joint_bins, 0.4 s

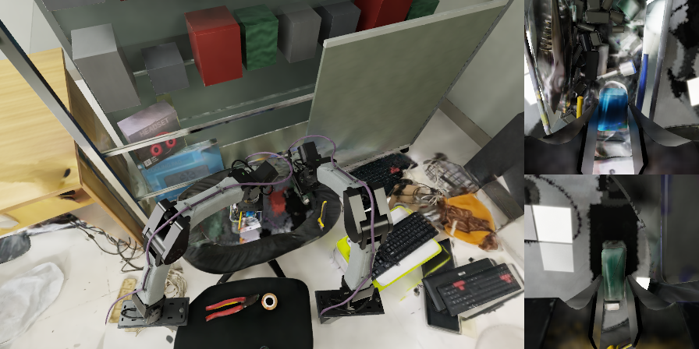R joints 14 111 78 -35 -3 -9, 396 -206 435, 34 15 -93, 41 -91 0, 23. L joints -48 120 101 -55 -16 -43, 311 -4 478, 38 -1 -93, -5 -100 -1, 30. Camera -150 -11 1383, 56 -4 -83, -5 -100 1

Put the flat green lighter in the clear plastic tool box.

128 127 127 129 129 128 0 128 128 128 128 128 128 0
